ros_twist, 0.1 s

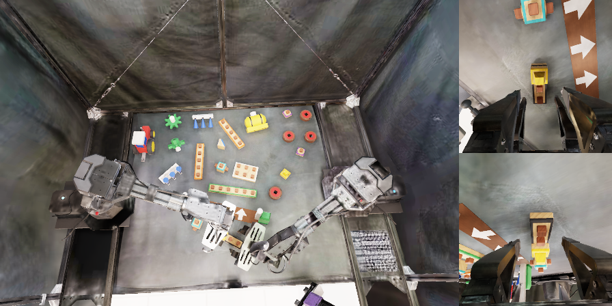R -169 -15 38, 24 43 -87, -87 49 0, 57. L -139 34 90, -1 1 -100, 87 -50 -1, 57. Camera -276 10 1033, 42 -2 -91, -5 -100 0

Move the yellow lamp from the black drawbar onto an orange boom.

right_twist: {linear: {x: 0.007, y: 0.021, z: -0.036}, angular: {x: 0.00, y: 0.00, z: 0.00}}
right_gripper: {position: 0.058}
left_twist: {linear: {x: 0.000, y: 0.000, z: 0.000}, angular: {x: 0.00, y: 0.00, z: 0.00}}
left_gripper: {position: 0.057}
